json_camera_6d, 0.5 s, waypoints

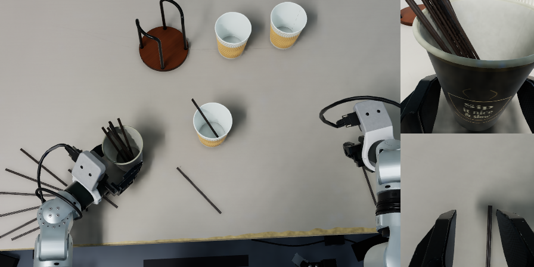R 291 22 942, -13 -12 98, 97 -24 9, 32. L -139 39 935, 63 -61 48, 76 62 -22, 61. Camera 939, 0 -32 -95
{"right": {"position": [0.291, 0.022, 0.942], "rotation": [-0.226, -0.963, -0.149, 0.966, -0.242, 0.095], "gripper": 0.032}, "left": {"position": [-0.139, 0.039, 0.935], "rotation": [0.160, -0.502, -0.850, 0.756, 0.616, -0.221], "gripper": 0.061}}

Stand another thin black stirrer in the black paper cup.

{"right": {"position": [0.308, 0.030, 0.939], "rotation": [-0.197, -0.973, -0.117, 0.976, -0.205, 0.067], "gripper": 0.032}, "left": {"position": [-0.139, 0.039, 0.935], "rotation": [0.160, -0.503, -0.849, 0.756, 0.616, -0.222], "gripper": 0.058}}
